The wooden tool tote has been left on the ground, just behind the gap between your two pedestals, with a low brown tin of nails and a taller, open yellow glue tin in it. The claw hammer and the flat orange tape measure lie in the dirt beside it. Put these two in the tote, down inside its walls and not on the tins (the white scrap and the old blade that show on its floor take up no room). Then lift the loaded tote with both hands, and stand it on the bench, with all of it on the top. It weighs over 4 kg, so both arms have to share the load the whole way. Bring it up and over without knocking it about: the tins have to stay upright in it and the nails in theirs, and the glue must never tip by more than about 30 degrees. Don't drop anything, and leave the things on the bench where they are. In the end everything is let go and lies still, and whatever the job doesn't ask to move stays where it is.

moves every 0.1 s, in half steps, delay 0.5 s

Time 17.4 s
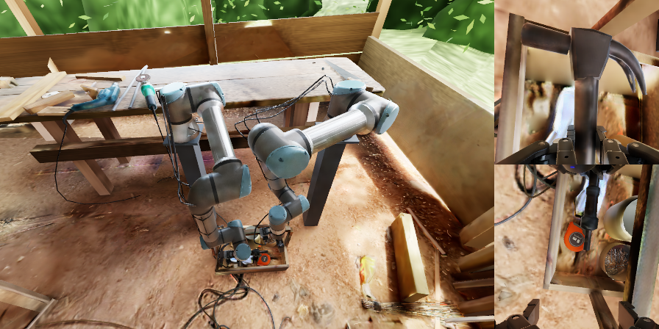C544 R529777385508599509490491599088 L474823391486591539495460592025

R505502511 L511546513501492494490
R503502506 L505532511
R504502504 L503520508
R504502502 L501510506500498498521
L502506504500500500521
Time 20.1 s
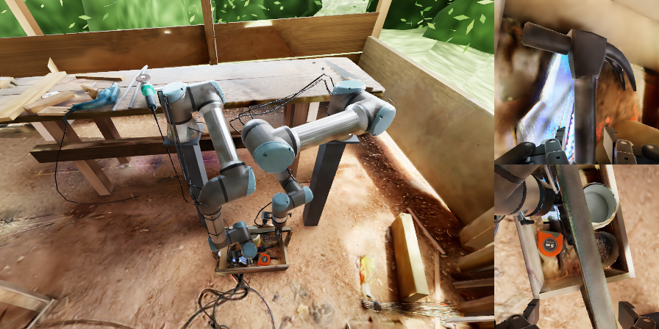C544 R531774396505600507521492597088 L484840399491592539484460590046

R500494498 L493444471
R501490494502498500500 L487420456
R501482490 L470392440500502498500
R503476486504496498500 L455372429
R506470483506496499500 L434354420498504496500
R508466481508496499500 L418340417498506496500
R508470485506496499493 L412332416492512495506
R509476491506498501493 L411328416486518497506
R508492503502498500485 L421328431478526500512
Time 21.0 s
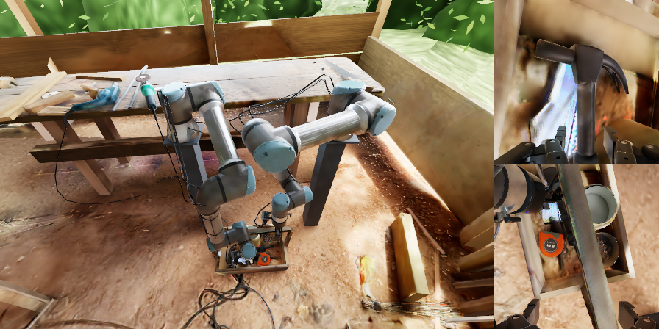C544 R530772395504600508521491597088 L482829393491592539484460590046

R508506515500500502485 L432330444472532501512
R505514525500500502481 L436322477468534503513
R507518533498500500484 L437316505465536504512
R506520537498502500489 L441336542465534504507
R504522541496502500492 L446360569465534504506
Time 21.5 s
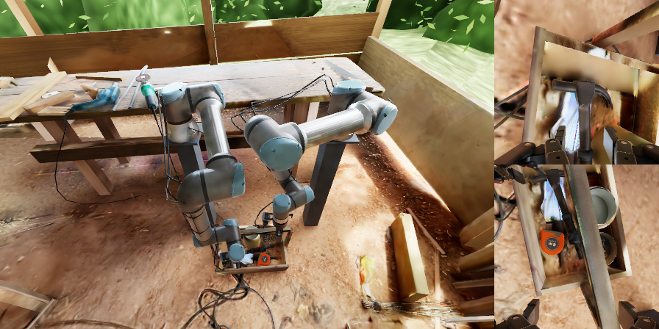C544 R531768393505599511519488598083 L470805380496593536489463592051

R503522543 L453402600465532506500
R501520542496504500500 L459436622467530507500
R502516536 L468464613473524505500
R501512532 L477486604479518506500
R502508522 L486494573486512502500
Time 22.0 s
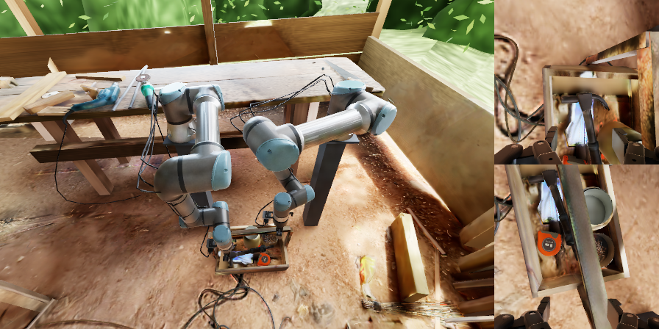C544 R531770396504599510519489598066 L461782378499598522504478597064

R502506514 L493498546492506503500
R503504508 L497500528
R506504505 L498500516
R504502502 L501500510
R504502500 L501500508
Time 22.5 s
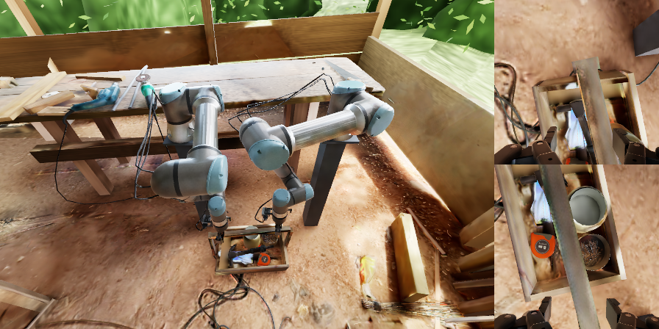C544 R531772402504600508521491597065 L455773394498600506519495598064

L501502506
L500502504
L500502502
hold
hold
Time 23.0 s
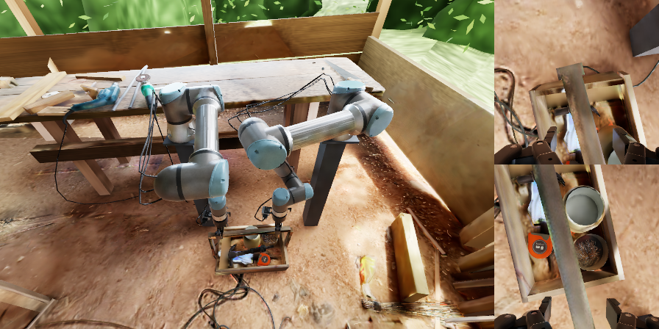C544 R531773403504600508521491597065 L454772397497600504521497598064

hold
hold
R498508500 L500510498
R498518502 L500520498
R500540502 L498542500
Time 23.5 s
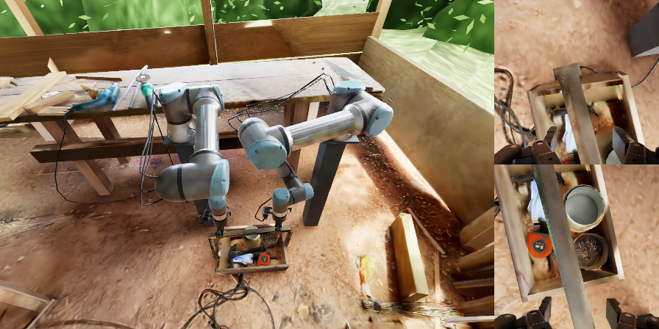C544 R532773403504600508521491597065 L455773398497600504520497598064

R502560504 L498560502
R503568506 L498568504
R503572506 L498570504
R503562506 L498560504
R501552506 L498550502
R502536504 L500534502
R500522504 L500522500
R500512502498500500460 L500510500500502498460
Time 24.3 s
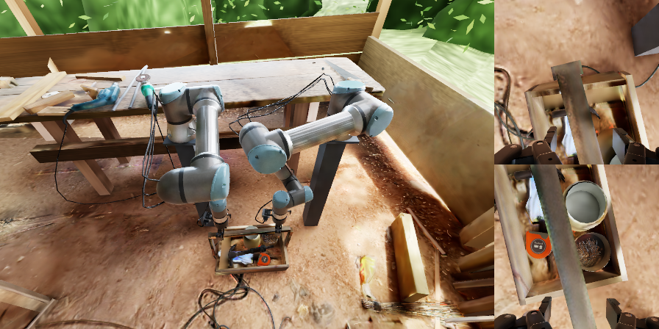C544 R532780403504600508521491597065 L454780398497600504520497598064

R500504502498500500460 L500504500500502498460
R500500502498500500460 L500500500500502498460
hold
R500500502500500500460 L500498500500500500460
R500500500500500500463 L500498500500500500463
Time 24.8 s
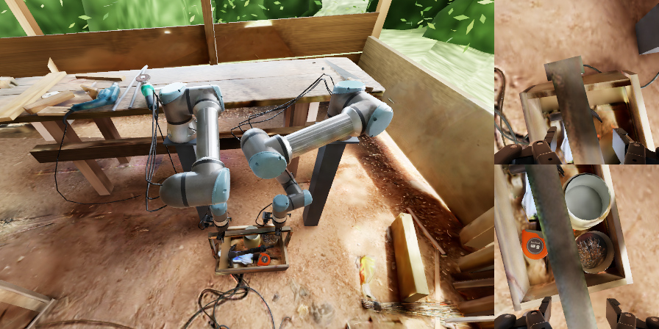C544 R532786404504600508521491597065 L454786398497600504520497598064

R502500502500500500465 L500500502500500500465
R502500502500500500465 L500500502500500500465
R502500502500500500465 L500500502500500500465
hold
hold
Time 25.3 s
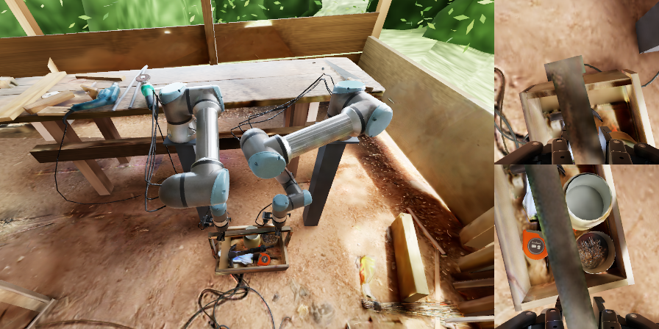C544 R532786404504600507521492598036 L454786398498600504521497598035

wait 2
R500498500 L500498498
hold
R500496500 L500496498
R500496500 L500496498
R500494498 L500494498
R500494498 L498494496
R500494498 L498494496
R500494498 L499494494
R500494498 L499494494
R500494498 L499494494
R500494498 L499492494
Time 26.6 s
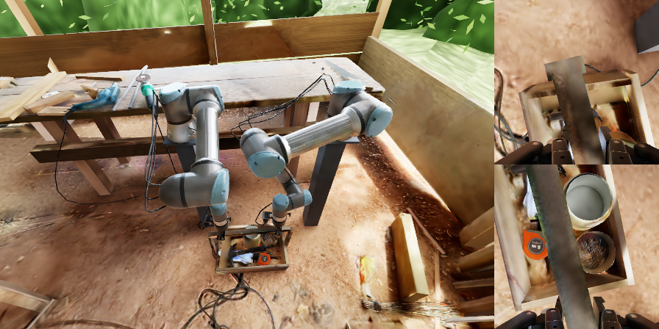C544 R532786404504600507521492597036 L454786399498600504521496598035

R500494498 L499492494
R500492498 L499490494
R500490498 L501490494
R500488496 L501486494
R500486496 L501484492
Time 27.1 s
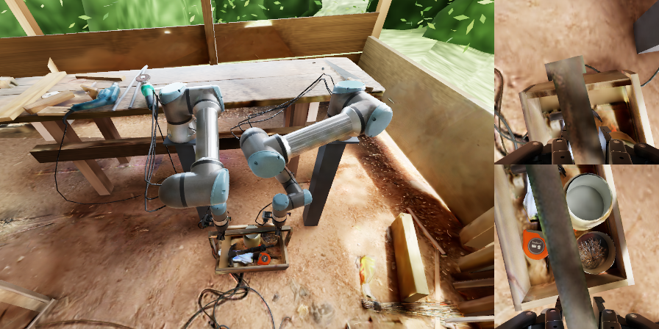C544 R532785404504600507521492597036 L454785399498600504521496598035

R500482496 L501480492
R500478496 L501478492
R501470494 L501470490
R501464492 L501464488
R502448484 L502448482
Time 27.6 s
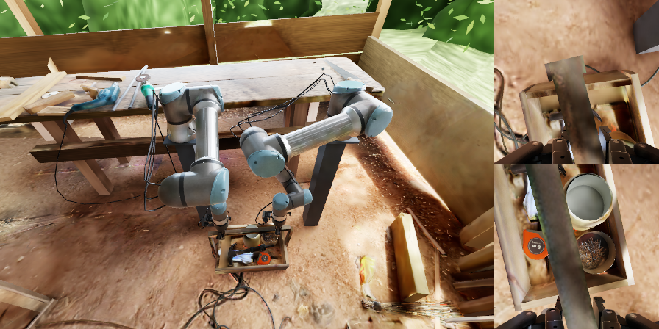C544 R532784404504600507521492597036 L454784399498600504521496598035

R502436478 L503434476
R503414468 L504414466
R506398458500502500490 L504398460
R508382447 L505380450500502502490
R509370437500504500490 L506368444500504502490
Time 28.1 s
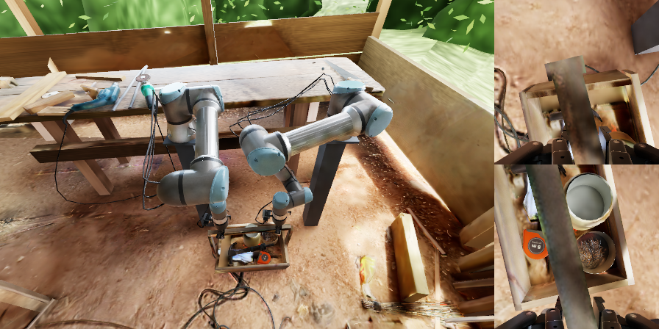C544 R532780404504600507521492597036 L454780398498600504521496598035

R510362429500506500490 L506362440500506502490
R508358424500508500490 L506356440498508500490
R508356424500508500490 L506354444498508500490
R506354424500510500490 L506352446498510500490
R506352428500512500490 L505350456498512500490
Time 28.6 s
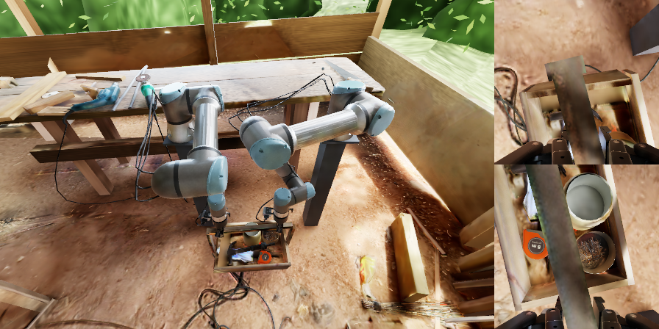C544 R533766398504600507521492597036 L455766393498600504521496598035

R505348432500514500490 L504348464498514500490
R503346438500516500490 L505346476498516500490
R502344442500516502490 L504344484498516500490
R501342452500518502490 L504340496500518500490
R501340458500518502490 L504338504500518500490
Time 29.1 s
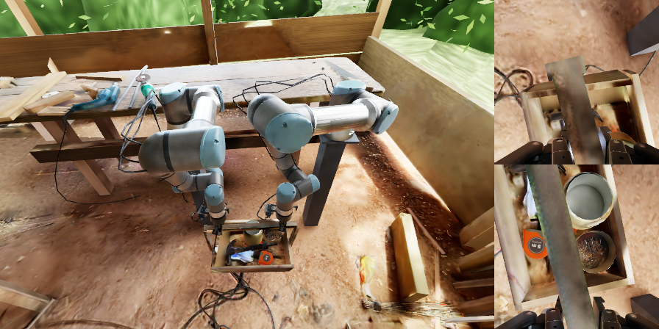C544 R534747388505600507525492596036 L456747386498600504525496597034

R501338470500518502490 L506338517500518500490
R502338478500518500490 L507340525498518500490
R505340490500518500490 L510342535498518500490
R506342499500516500490 L514342542498516500490
R509344513500514502490 L517346550498514500490
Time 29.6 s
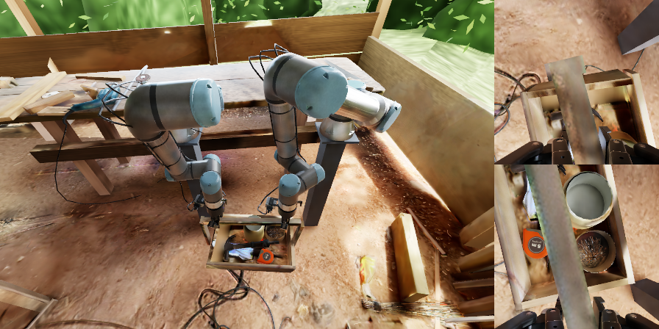C544 R534722378505600507533492594036 L456721383498600505533496594034

R511348525500512502490 L518348556498512500490
R514354542500510502490 L519354566500510500490
R516358554500508502490 L520358573500508500490
R519366568 L521368581
R519374581 L523376587
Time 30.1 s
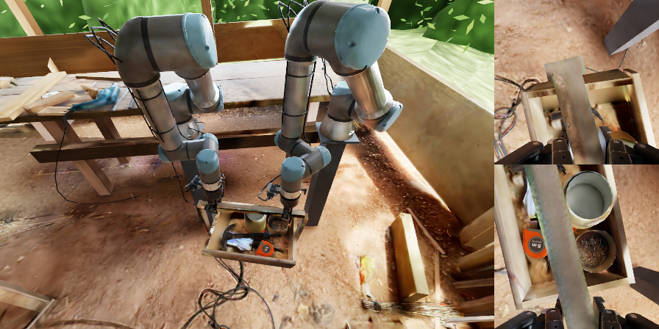C544 R535698376506600507542491590036 L458697388498600505542497591034

R519390585 L521390585
R517402586500500500490 L519404583498500500490
R514422578 L516422572
R512436572500498500490 L513436562498498502490
R508454555 L509454547
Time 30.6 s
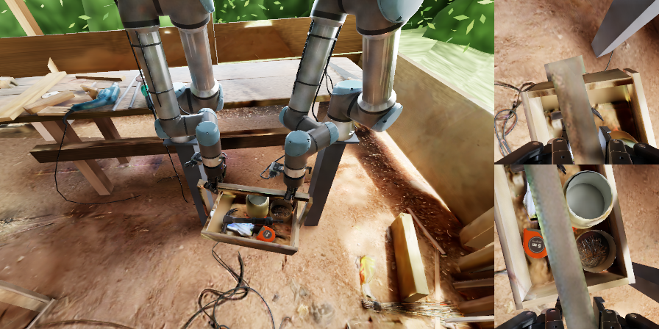C544 R537677384506600506546492589036 L461676399498600505545496589034

R506466541 L507466533
R503478526 L504478521
R500486516 L503486510
R499490508 L502492504
R498494504 L500494500
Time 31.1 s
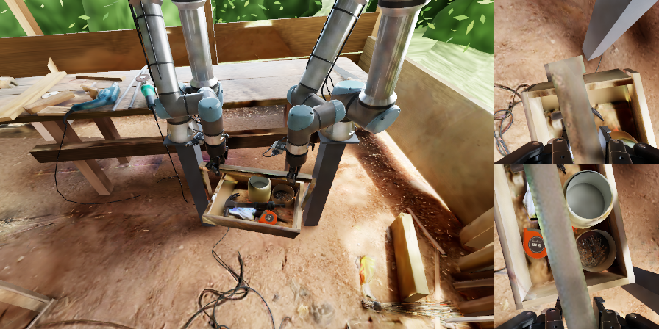C544 R540665395506600506546492589036 L463664410498600505545497589034

R498496502 L500496498
R498496500 L500496496
L500498496
L500498496
L500498496
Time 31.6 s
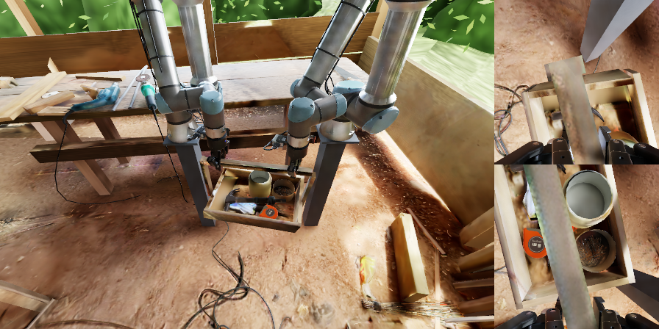C544 R541662399506600506545491589036 L464661413498600505545497589034

L500498496
L500498496
L500498496
L500498496
L500498496
R498498500 L498498496
R498496502 L498496498
R500496504500498502490 L498496500
R499494506 L498494502
R501492510 L499494506
R501492512 L501492508
R502488516 L501490512500498500490
R502486518 L502488516
R503482526 L502484522
R505478533500498500490 L503480528
R507470549 L506472541500496500490
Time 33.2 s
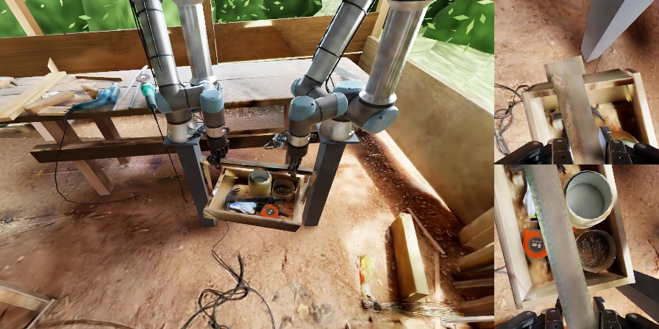C544 R541661400506600506544492589036 L464660414498600504545498590034

R509464561500496500490 L509464551
R512454578500494500490 L509456563500494500490
R514448592500492500490 L512448574500492500490
R515442600500492500490 L512444580500492500490
R515440604498492502490 L513442584500492500490
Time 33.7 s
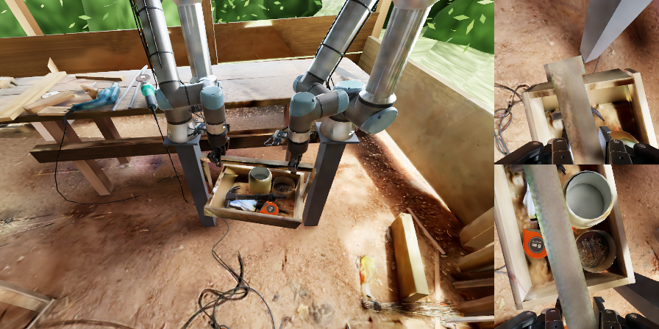C544 R541659403505600506544492590036 L464658416497600504544498590034

R515440606498492502490 L513440584500492500490
R515440604498492502490 L513440582500492498490
R513440602500492502490 L511440582500492498490
R513438602500492502490 L512440580498492498490
R513438600500492500490 L512438578498492500490
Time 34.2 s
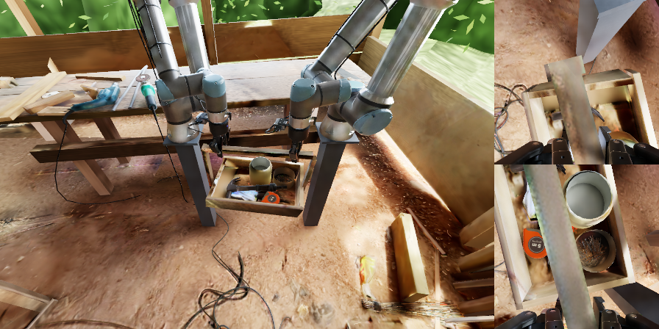C544 R544652416506600506541492591036 L466651427497600504541498591034

R514438598500492500490 L512438576498492500490
R512436596500492500490 L510436576500492500490
R510434594500492500490 L510434574500492500490
R510432594500492502490 L508432571500492500490
R508430591500492502490 L508432571500492500490
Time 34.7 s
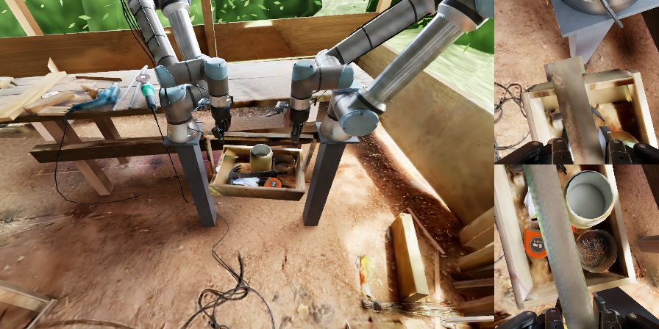C544 R546643432505600505537493593036 L468642439497600503537498593034

R508426591500492502490 L508430571500492500490
R508424589500492502490 L508428571500492500490
R506420589500492500490 L507424569500492500490
R505418587502492500490 L507422569500492498490
R505414587502492500490 L507418569500492498490
